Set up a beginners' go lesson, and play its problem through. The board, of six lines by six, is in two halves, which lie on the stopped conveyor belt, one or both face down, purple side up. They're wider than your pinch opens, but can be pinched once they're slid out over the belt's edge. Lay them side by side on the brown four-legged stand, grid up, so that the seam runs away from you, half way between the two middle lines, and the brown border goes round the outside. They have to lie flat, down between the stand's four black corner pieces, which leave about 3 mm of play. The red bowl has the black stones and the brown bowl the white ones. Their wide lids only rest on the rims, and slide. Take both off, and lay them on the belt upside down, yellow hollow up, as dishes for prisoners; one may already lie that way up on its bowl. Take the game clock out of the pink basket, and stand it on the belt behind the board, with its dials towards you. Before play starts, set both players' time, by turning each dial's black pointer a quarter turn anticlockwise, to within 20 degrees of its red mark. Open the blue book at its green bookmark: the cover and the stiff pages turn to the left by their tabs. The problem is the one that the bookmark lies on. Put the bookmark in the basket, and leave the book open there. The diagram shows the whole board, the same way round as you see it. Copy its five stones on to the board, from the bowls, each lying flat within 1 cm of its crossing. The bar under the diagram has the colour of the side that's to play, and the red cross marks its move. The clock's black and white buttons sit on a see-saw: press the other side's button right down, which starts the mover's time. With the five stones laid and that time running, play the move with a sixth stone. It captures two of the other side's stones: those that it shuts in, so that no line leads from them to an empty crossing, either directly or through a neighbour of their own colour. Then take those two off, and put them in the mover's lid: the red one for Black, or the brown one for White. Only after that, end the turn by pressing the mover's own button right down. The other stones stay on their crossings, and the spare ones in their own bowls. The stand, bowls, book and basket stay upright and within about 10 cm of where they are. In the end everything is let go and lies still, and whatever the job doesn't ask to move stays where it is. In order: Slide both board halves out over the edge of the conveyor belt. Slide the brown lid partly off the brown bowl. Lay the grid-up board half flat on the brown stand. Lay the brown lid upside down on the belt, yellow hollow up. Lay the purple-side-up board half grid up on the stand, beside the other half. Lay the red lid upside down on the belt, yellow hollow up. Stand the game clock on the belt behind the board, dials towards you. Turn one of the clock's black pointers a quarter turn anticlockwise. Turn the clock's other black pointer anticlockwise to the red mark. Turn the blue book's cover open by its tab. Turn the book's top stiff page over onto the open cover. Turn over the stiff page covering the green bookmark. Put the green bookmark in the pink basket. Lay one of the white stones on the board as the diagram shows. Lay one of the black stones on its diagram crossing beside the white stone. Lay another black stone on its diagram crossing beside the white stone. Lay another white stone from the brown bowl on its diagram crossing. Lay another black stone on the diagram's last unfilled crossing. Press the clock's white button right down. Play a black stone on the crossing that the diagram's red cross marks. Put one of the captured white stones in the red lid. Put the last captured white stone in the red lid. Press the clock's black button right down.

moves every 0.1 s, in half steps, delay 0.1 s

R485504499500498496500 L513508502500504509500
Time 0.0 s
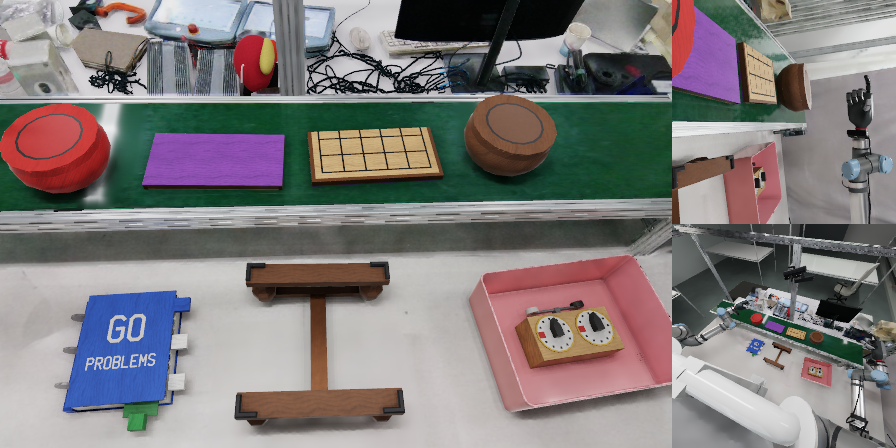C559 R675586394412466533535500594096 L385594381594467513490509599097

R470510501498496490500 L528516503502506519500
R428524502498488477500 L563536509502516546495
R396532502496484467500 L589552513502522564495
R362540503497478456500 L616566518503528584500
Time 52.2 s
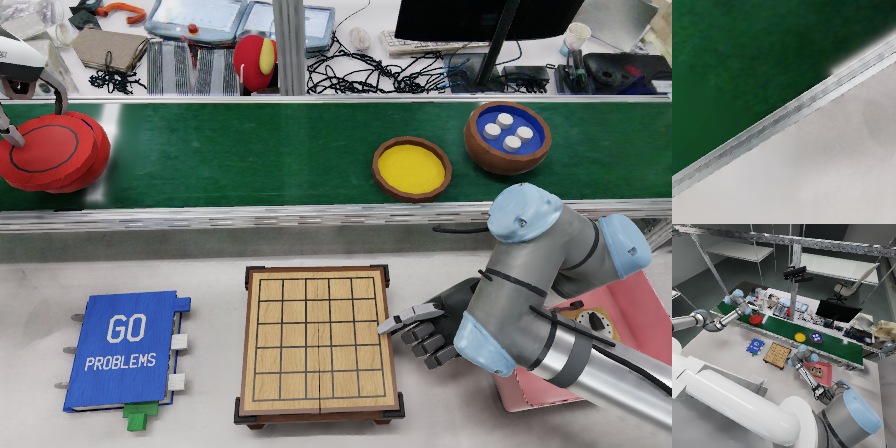C559 R528676306400503502503600500035 L387631375527592472528520594073

R500500500500500500505
R500500500500500500505
R500500500500500500505
R500500500500500500505
R500500500500500500505
hold
R515500501 L501482503
R531500500 L500468504498498499500
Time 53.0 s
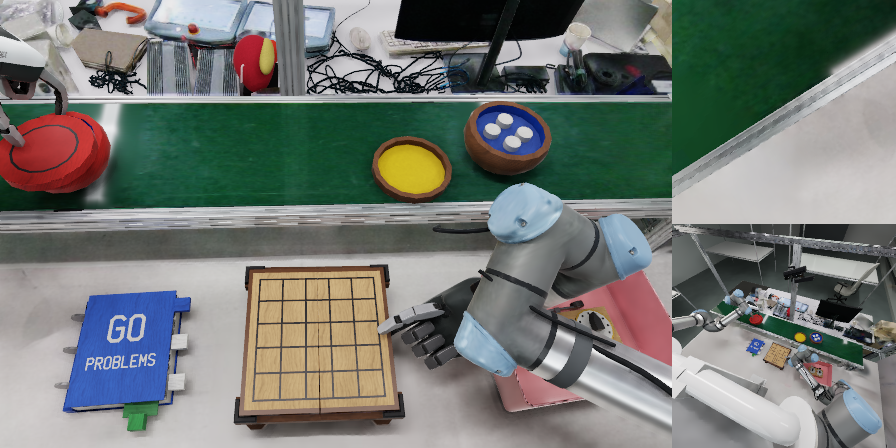C559 R529676306400503502503600500035 L387631375527592472528521594073

R550494498 L502448496495488493500
R557490497 L501444485490480484500
R543462499 L505450458483460467500
R524436501 L506460438479448456500
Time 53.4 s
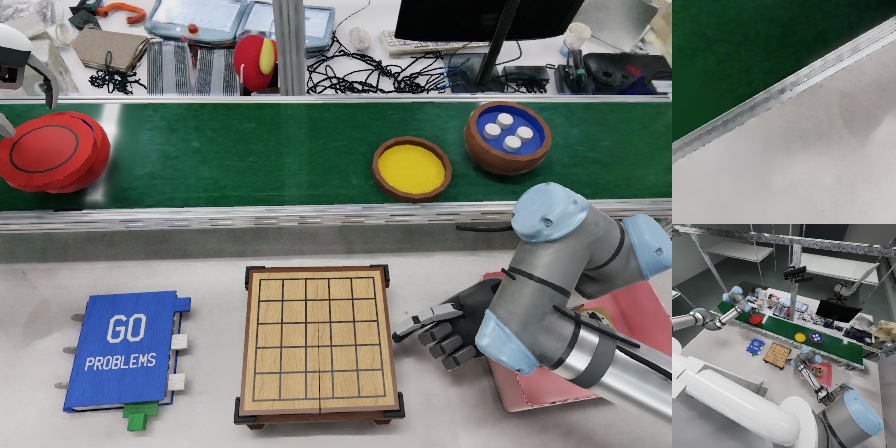C559 R537675306400503502503600500035 L387623373536588470521523595073

R521426502509494496500 L507472423473432446500
R532434503517488493500 L505476422471430445500
R564462505537474485500 L508480426472426444500
R585480509553466479500 L509484428475426443500
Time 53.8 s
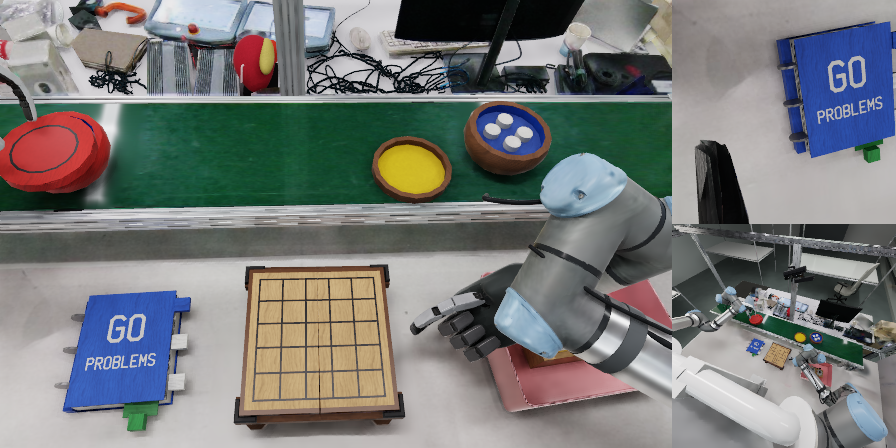C559 R542663306400507497506600508035 L389618359573566480492537592073

R609498510564454470500 L507492436477424444500
R618500510567450464500 L508498439476424441500
R623502510567444455500 L508504448478424442500
R621502509566444453500 L508508453479424443500
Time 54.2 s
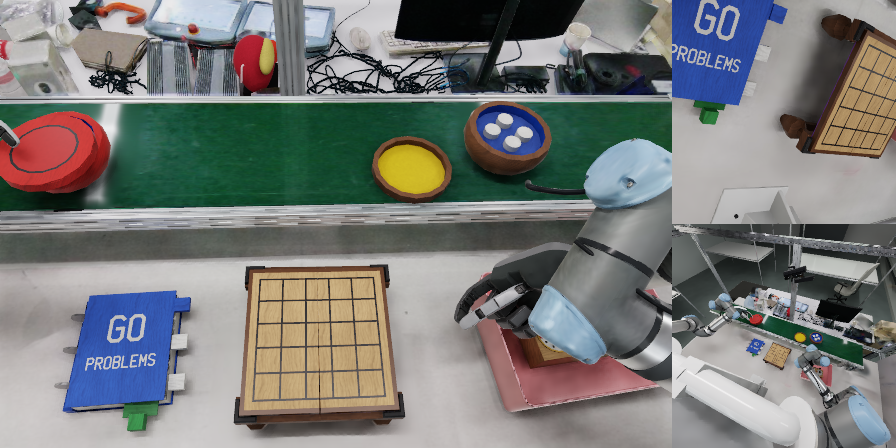C559 R562662307408531477516586548035 L391616348593534513468558575073

R614502508560444447507 L508514462482426446486
R613502507556446445507 L506518465483426445486
R605502505550450445525 L505522476487432451477
R600502505547452445524 L505522480488438456482
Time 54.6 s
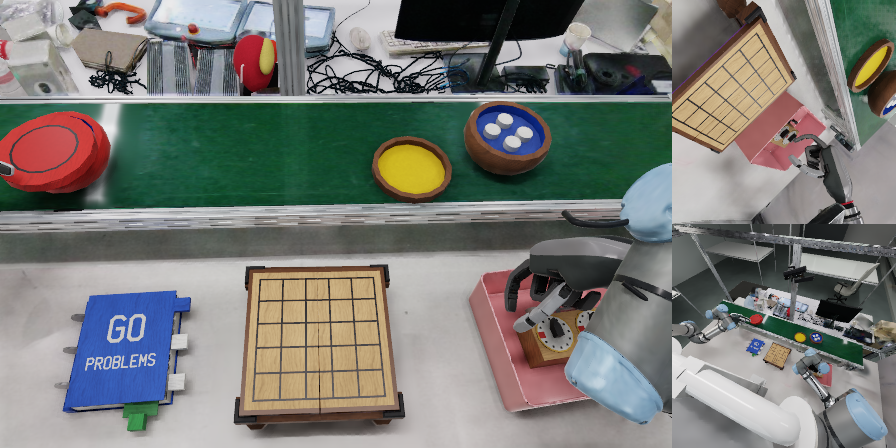C559 R583662309435569468517554582042 L392619340584505554463578550058

R587502505538460450534 L506528487489438454486
R578502505535464453527 L506534487490430448491
R583502504538464447524 L505546494490424444500
R596502505542458438515 L506550501492422445500
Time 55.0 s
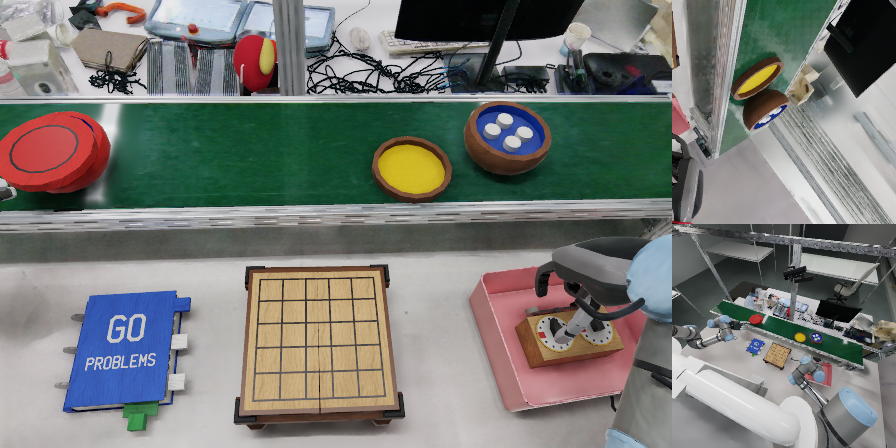C559 R599663311469592476507527596080 L393625338553488584472591530031

R594510504540460437509 L505552507494428445500
R584520506536464442505 L506550510496432449500
R557550502525476459500 L504540511497452465500
R541572503516484472500 L503528508498466477500
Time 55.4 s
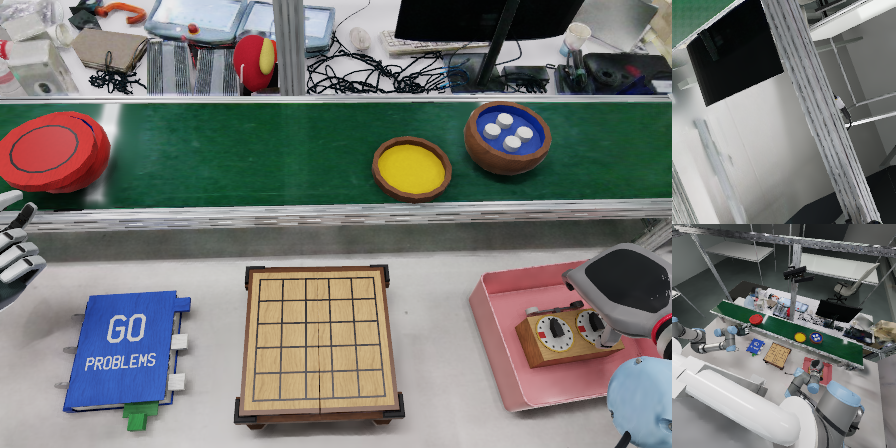C559 R615665312509600497489504599088 L394634339506482598494598518031

R518572500505494489500 L500512504498486490500
R507556499503496495500 L501504503500494496500
R501528498
R501514498
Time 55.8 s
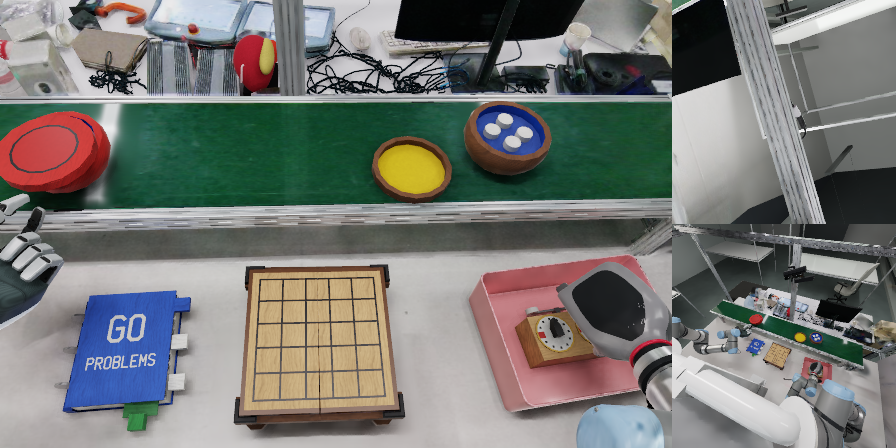C559 R618676312517598503484500599088 L394636339494483598499599517031

hold
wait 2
R500514500 L500498513
R500528500 L498496526
R501540498 L498494539
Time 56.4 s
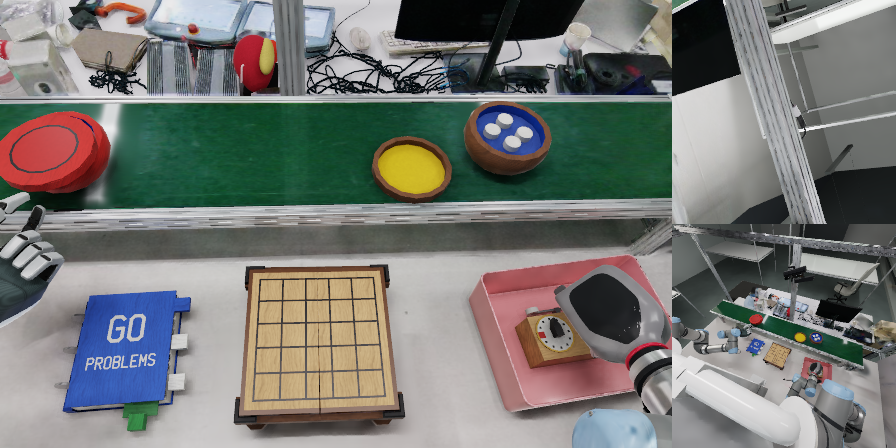C559 R618678312517598503484500599088 L394636341494483598499598517031

R499542497 L498492544
R500536500 L499492542
R500528500 L498492535
R497524501 L499496520
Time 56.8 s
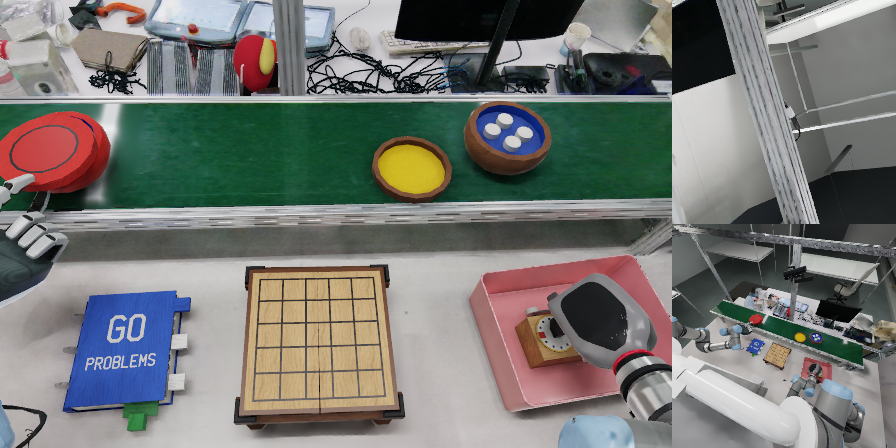C559 R618685312518598503484500599088 L394635347494483598499598517031

R498524499 L498498508
R497520501
R498516499
R498510499500500500460 L500500500500500500471
